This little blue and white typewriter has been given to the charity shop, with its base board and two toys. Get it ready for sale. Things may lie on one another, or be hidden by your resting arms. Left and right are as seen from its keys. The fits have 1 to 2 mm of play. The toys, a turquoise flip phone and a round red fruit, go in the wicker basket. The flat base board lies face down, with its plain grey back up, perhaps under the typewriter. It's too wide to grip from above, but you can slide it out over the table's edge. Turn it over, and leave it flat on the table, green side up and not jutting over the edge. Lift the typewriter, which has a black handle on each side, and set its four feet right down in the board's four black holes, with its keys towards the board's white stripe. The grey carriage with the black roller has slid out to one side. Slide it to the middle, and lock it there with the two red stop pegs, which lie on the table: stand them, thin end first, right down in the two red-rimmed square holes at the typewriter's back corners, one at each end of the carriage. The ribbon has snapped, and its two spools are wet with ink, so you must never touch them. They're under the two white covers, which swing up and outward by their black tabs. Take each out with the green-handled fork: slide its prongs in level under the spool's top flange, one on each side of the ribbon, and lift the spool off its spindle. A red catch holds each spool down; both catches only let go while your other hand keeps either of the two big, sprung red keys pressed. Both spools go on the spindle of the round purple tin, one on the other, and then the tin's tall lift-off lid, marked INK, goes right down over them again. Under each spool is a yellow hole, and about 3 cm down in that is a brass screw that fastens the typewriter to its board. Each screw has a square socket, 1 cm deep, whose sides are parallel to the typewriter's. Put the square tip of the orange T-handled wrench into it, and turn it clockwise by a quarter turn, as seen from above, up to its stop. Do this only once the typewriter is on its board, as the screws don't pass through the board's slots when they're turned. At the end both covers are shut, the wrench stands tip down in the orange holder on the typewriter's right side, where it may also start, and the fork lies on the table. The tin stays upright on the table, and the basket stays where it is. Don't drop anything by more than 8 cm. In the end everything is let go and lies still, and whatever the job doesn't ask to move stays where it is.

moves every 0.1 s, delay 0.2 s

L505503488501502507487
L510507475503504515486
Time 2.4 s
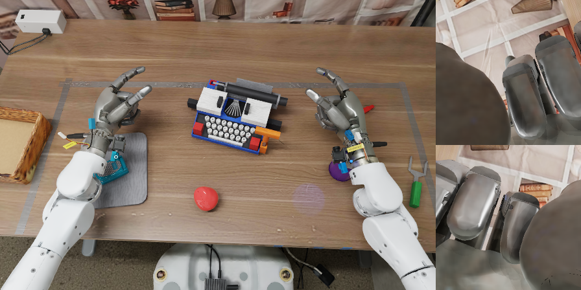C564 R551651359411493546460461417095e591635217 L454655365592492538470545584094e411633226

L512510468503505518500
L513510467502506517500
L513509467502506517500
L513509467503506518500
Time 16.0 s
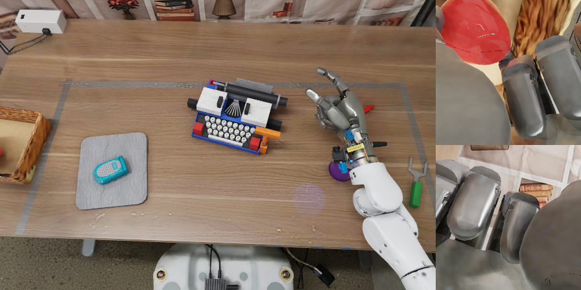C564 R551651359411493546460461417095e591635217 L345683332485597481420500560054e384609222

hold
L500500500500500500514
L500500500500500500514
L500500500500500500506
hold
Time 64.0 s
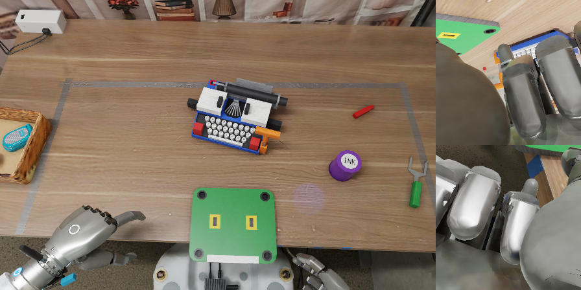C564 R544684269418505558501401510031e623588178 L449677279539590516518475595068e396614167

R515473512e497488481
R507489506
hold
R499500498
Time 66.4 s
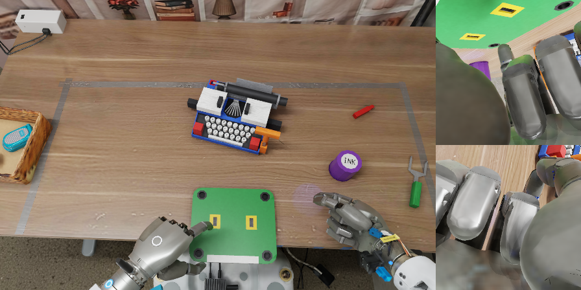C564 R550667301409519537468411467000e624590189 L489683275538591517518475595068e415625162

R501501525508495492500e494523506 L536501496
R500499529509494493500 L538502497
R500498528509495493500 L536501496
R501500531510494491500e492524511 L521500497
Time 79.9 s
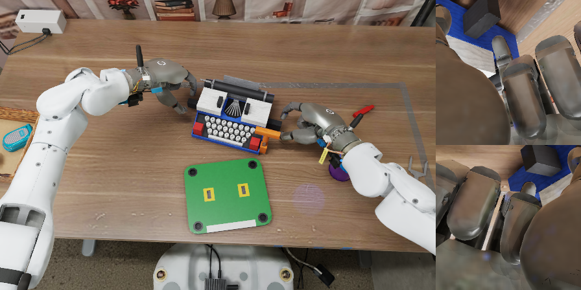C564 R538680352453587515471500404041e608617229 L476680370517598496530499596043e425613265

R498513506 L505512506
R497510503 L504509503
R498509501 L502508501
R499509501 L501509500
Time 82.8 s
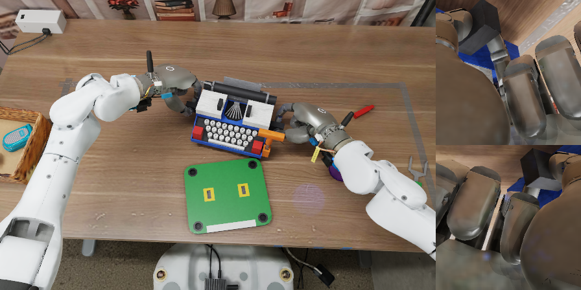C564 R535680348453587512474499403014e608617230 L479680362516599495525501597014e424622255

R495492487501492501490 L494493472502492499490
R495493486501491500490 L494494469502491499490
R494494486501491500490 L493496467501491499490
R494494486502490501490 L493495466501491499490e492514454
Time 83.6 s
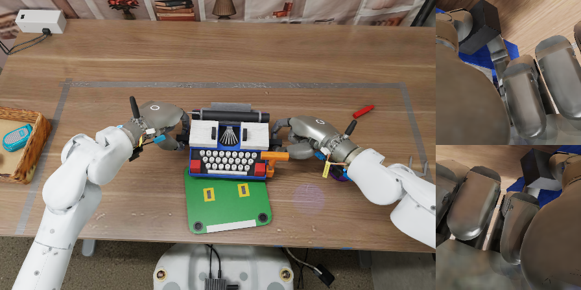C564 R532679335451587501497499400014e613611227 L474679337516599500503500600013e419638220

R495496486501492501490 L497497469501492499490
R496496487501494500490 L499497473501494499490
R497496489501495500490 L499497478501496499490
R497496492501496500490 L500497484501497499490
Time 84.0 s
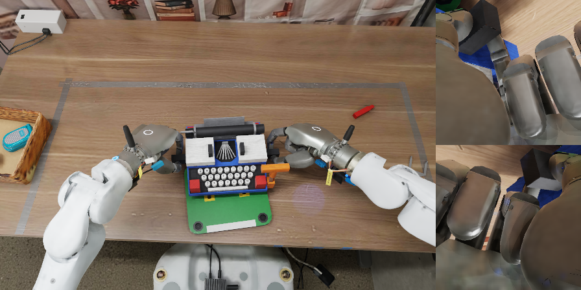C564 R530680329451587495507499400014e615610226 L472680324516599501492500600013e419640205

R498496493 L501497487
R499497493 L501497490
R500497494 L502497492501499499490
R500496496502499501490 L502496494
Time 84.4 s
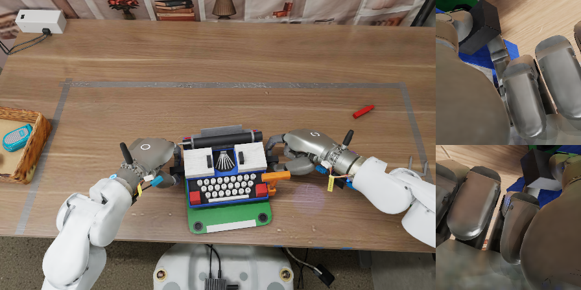C564 R529680324451587493511498401014e616609225 L471680318516599502489500599013e420640197

R500495497 L502496495
R500496496 L502496495
R500495496 L502497495
R499495498 L501496497
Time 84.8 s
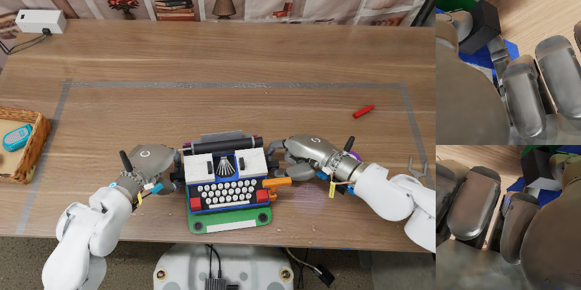C564 R529681322451587493512499401014e617608223 L472681314516599502488500599013e420639194

R499494501 L501495500
R499494503 L501495502
R499494504 L501495502
R499494504 L501495502
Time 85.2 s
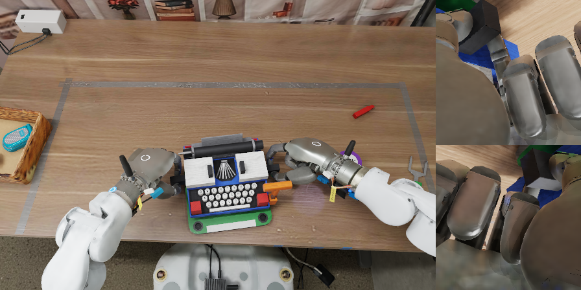C564 R529681320451587493512499401014e617607223 L472681313517599502488500599013e420639192

R499494503 L501495502
R499495503 L501496502
R499496502 L501498501
R499497501
R499498501
hold
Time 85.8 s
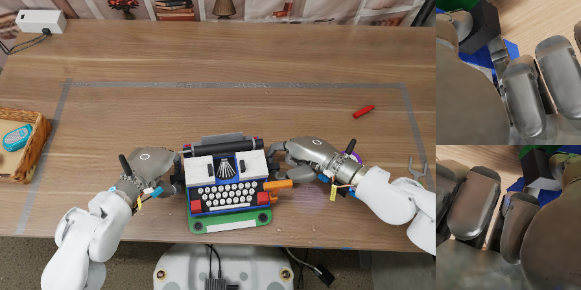C564 R529680321451587494512500401014e618607222 L472680314517599503488499599013e420639191

hold
R500501492 L501502491500499500490
R501502485500499500490 L502504484
R501504486 L502505485
R501506487 L502506487
R501505487 L501506488
R500505489 L501506489
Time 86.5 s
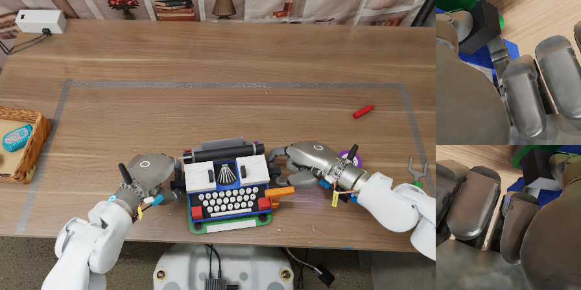C564 R530680317451587495512501401014e619605220 L472680309517598504487498599013e420638187

R500506492e499505493 L501507492
R500507494e497508493 L501508494
R500506495 L501507495
R500507496 L501508497
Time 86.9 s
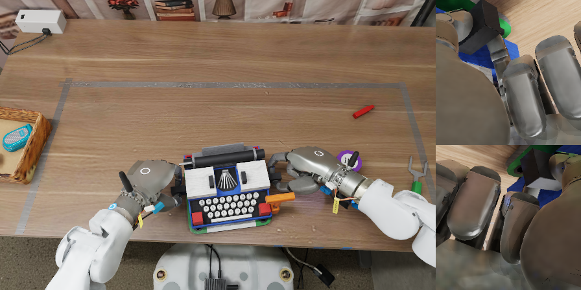C564 R530682314451587495512501401014e619606219 L473682306517598504487498599013e420637184

R500508498 L500508499
R499509497 L500510498
R499510497 L500510498
R500508497 L500509497
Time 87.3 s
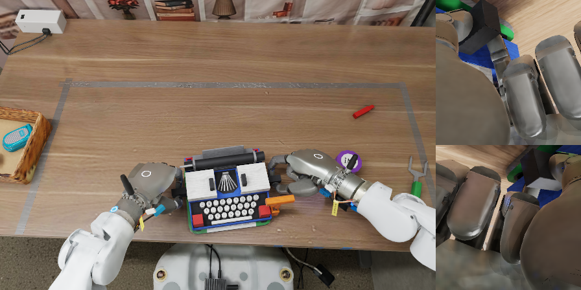C564 R530684314451587495512501401014e618607218 L473684306517598504487498599013e420637184

R500508496 L501508496
R500508495 L501507496
R500508494 L501507496
R500508494 L501507496
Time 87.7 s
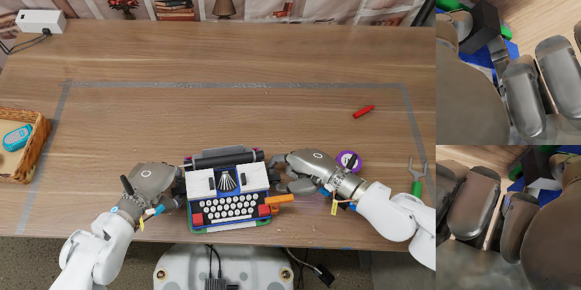C564 R530684315450587496512502401014e618608218 L473684307517598505487497599013e420637184

R500508494 L501508496
R500508494 L501508495
R500508494 L501507495
R500508494 L501507495
R500508494 L501507495
R500508494 L501507495
R500508494 L501508495
R500508494 L501507495
R500502493 L501502495
R500497492 L501496494
R500498493 L501497494
R499499497 L500499498
R499501497 L500501499
R500502497 L500502498
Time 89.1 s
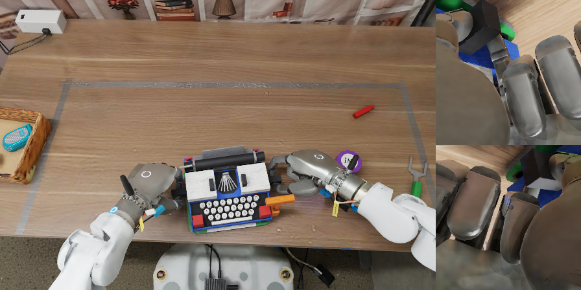C564 R530683314451587495512501401014e619607217 L473683306517598504487499599013e420637183

R500502497 L500502498
R499502497 L500501499
R499501498
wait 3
R500501498502500500490 L500501500502500500490
R500502498 L500502500503501500490
R499505497 L500505499
R499505499 L500505500
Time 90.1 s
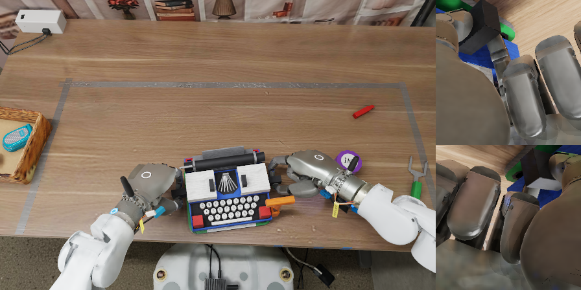C564 R530683313451587496512502401014e619607217 L473684305517598505488497599013e420637183

R499506499 L500505500
R500506499 L500505501
R500504499e497506496 L500503501
Re498505496
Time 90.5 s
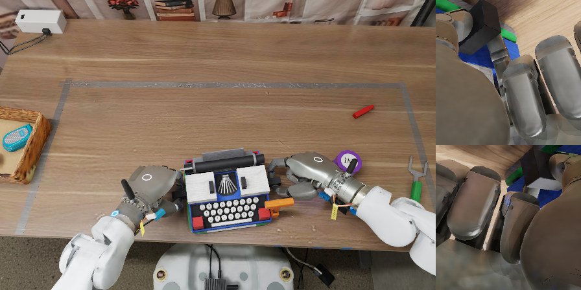C564 R530685313451587496512502401014e618608217 L473686305517598505488497599013e420637182

hold
hold
hold
R500500498501502500490 L500499503500501500490
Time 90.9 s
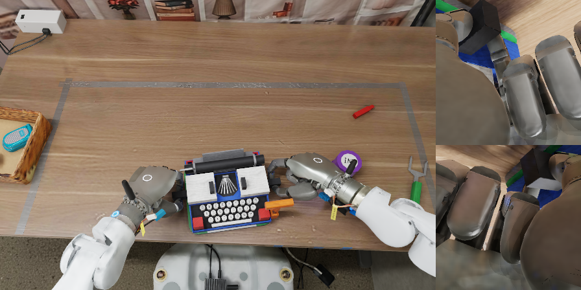C564 R530686313451587496512502401014e618609216 L473686305517598505488497599013e419637183

R500500497501503500490 L499499505500503501490
R499500496500504500490 L499499506500504501490
R499500497500504501490 L499499506500504500490
R499500496500504501490 L499500506500504500490
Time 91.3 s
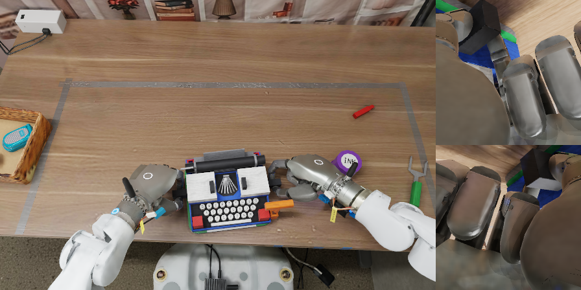C564 R531686312451587498508503400014e618608215 L473686307516599505491497600013e418637185

R500500496500504500490 L499500506500504500490
R500500496500504500490 L499499506500504500490
R499500495500504500490e499504488 L499499506500504500490
R499501497e498506489 L500500503
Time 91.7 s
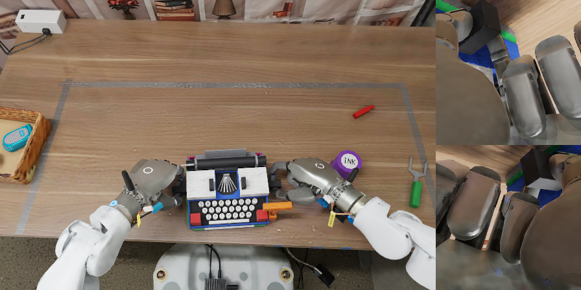C564 R531686311450587501503503400014e618608212 L473686309517599504497497600013e416637188

R500501498 L500501501
R500501498500501500529 L500501500500500500524
R500501499500501500529 L500501500500500500524
R500502499500500500519 L500501500500500500515
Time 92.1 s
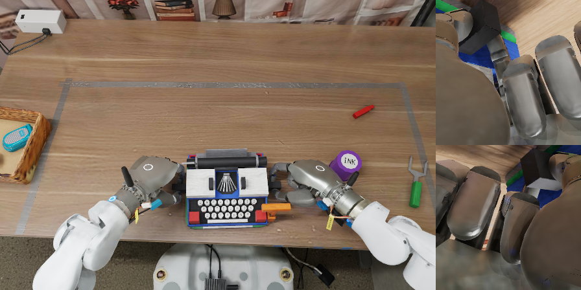C564 R530686311450587502501503400017e618609210 L472686310517599504499496600015e415637190

R505504502 L497502500
R505503502 L497502500
R503501502 L497502500
R502501501 L497502500
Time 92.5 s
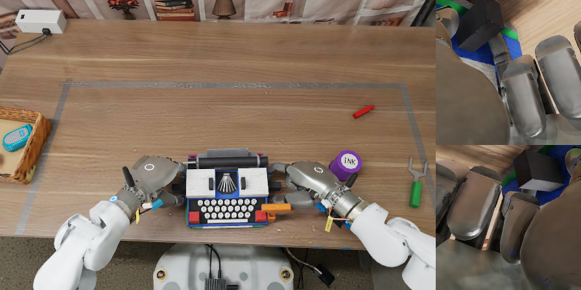C564 R530686310450586502501503400037e618610210 L473686310517598504500496600031e415637190

L498501500
hold
hold
hold
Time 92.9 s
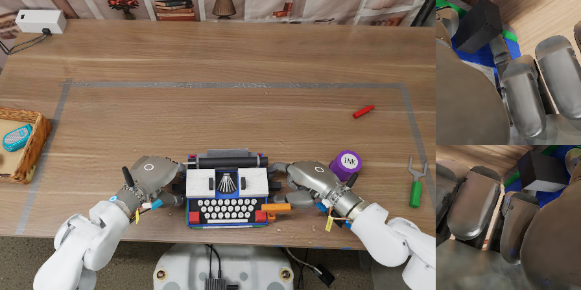C564 R530686310450587502501503400037e618608210 L473686310517598504499496600031e414636190

R508486502500500499500 L488490498501499499500
R516472503500500498500 L476480496
R519466508503499494500 L475468492503498496540
R518469508504497490500 L481460490505497494540
R515478509503497489500e505486498 L489461488505496494525
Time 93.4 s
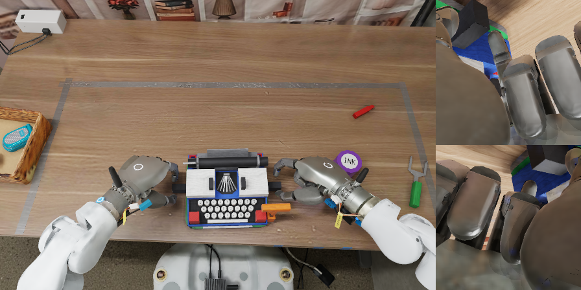C564 R536678312454589503501504400037e621602210 L466679308521598506497495600053e412634186

R514485511503497489500e501498495 L494463489505496494510
R514489511503498490500 L498464489505496493500
R509492508502499493500 L498478493503498495500
R514495512503497490500e498506499 L499492497
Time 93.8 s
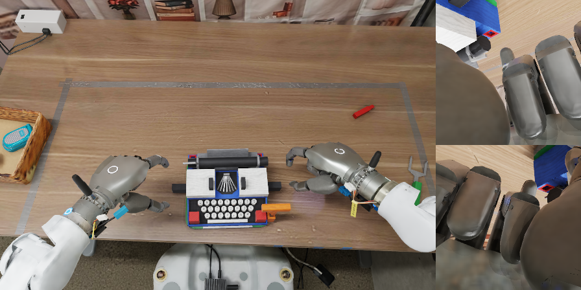C564 R542672315469595505506507400037e623597210 L464664304529595514491488599077e411631177

R522497518504496485500e497509501
R529495524505497484500
R529495525506496483500
R529497524505496483500e497507508
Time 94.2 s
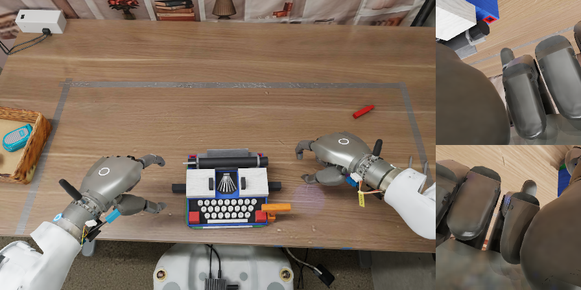C564 R550672321487599508513510401037e623598212 L463662303531594514490488599077e412630175

R527498522504496483500e495512507
R527496523505497483500
R528495524506496483500
R527498522505496483500
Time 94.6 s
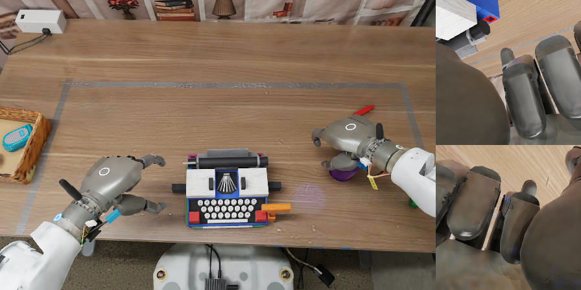C564 R563671330513598515522512403037e622599216 L463662303531594514490488599077e412630175

R528499521504496483500e494509511
R526499521504496483500e493511510
R527499522504496484500
R527498523504496483500
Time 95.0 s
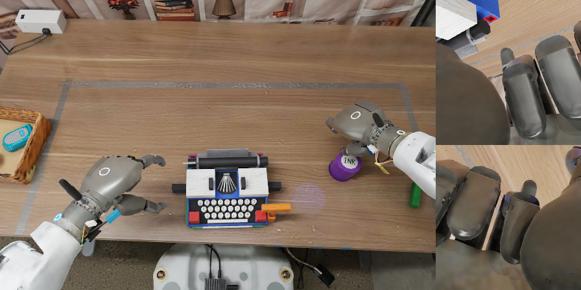C564 R575671338537590523532511406037e621600220 L463662303531594515491488599077e412630175

R527499522504496483500
R523504519504496483500
R522510517505496483500
R514519512504496485500e491515506
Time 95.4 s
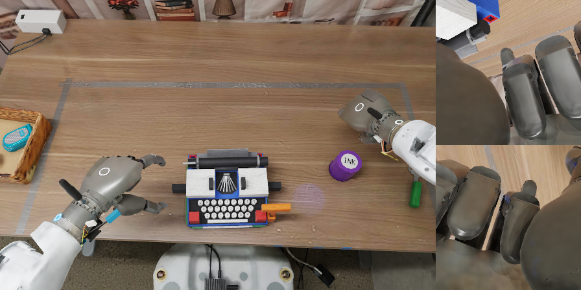C564 R587671347557576532540508409037e619603225 L463662303531594515491488599077e412630175

R509522507502496487500
R505521504501497490500
R504516504501498492500
R502514503501499494500
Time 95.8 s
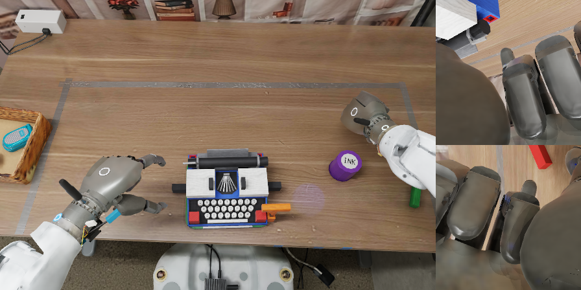C564 R593678351570561539546504411037e616607227 L463662303531594515491488599078e412630175

R501511502501499496500
R501509502501499497500
R502508502501499497500
R501508502501499497500
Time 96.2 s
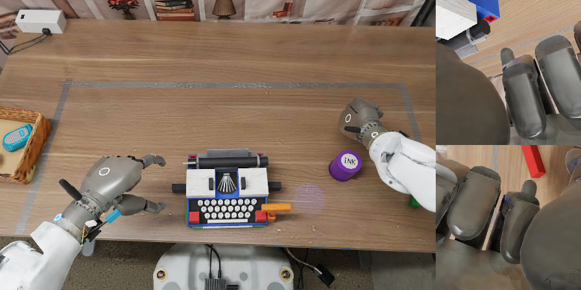C564 R594682352573554541548502412037e614609228 L463662303531594515491488599078e412630175

R501508501501499496500
R501507501501499497500
R500505501
R499502501
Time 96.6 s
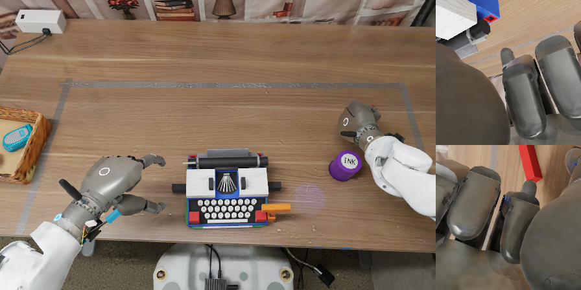C564 R595685353575550543549500413037e613611228 L463662303531594515491488599078e412630175

hold
hold
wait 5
R501502514
R502503526500501499500
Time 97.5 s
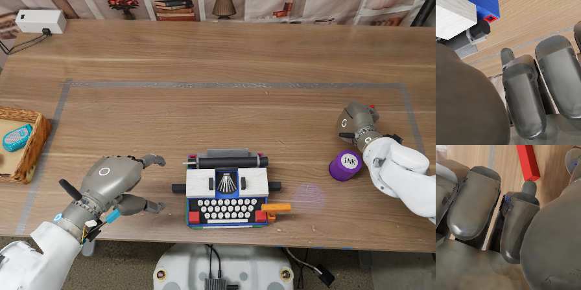C564 R595685353575550543549501413037e612612230 L463662303531594515491488599078e412630175

R502501522
R502502519
R502506517
R502506516
